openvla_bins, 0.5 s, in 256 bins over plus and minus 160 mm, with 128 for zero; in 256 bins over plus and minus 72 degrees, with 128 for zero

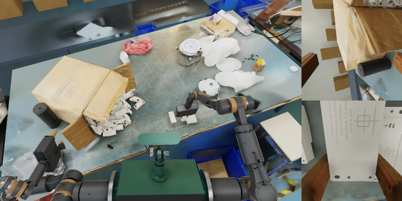R 242 117 1323, 1 50 86, 98 -17 9, 36. L -464 185 914, 0 -58 82, 1 82 58, 72. Camera 1216, -2 -57 -82

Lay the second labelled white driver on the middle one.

129 131 133 128 128 128 103 128 128 128 128 128 128 255
